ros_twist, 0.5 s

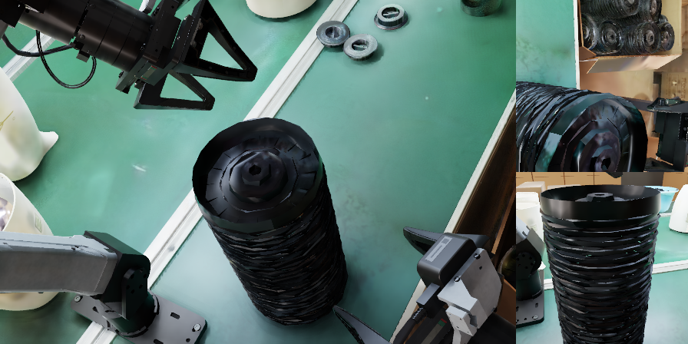R 96 73 208, 26 96 -5, 96 -27 0, 98. L 184 275 309, 29 -66 -70, -3 -73 68, 98. Camera -114 -41 706, 43 45 -78, 48 -85 -22

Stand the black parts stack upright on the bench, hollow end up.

right_twist: {linear: {x: 0.000, y: -0.001, z: 0.001}, angular: {x: 0.00, y: 0.00, z: 0.00}}
right_gripper: {position: 0.098}
left_twist: {linear: {x: 0.005, y: 0.000, z: -0.002}, angular: {x: 0.00, y: 0.00, z: 0.00}}
left_gripper: {position: 0.098}
